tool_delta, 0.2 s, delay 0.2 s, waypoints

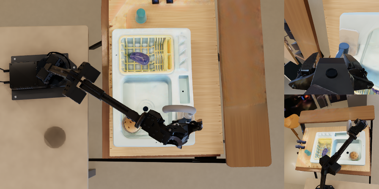R 145 1083 87, 51 82 26, -86 51 7, 54. Camera 1229, 0 99 16, 100 0 0

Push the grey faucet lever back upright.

R529524459501501501502
